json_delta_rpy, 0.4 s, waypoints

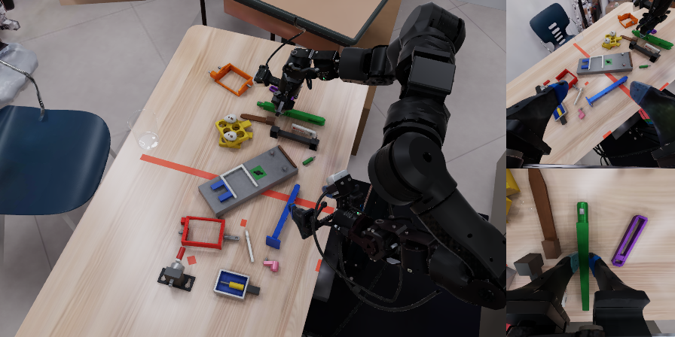R 305 -265 19, 19 -1 -98, -4 -100 0, 14. L 145 101 202, 79 -45 -41, -57 -78 -25, 92. Camera 99 646 1151, 16 -52 -84, -95 -30 0

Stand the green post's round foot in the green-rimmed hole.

{"right": {"position": {"x": 9.4, "y": 10.2, "z": 27.9}, "rotation": {"roll": 5.3, "pitch": 1.4, "yaw": -4.0}, "grip": 0.00}, "left": {"position": {"x": -1.2, "y": 0.7, "z": -2.0}}}
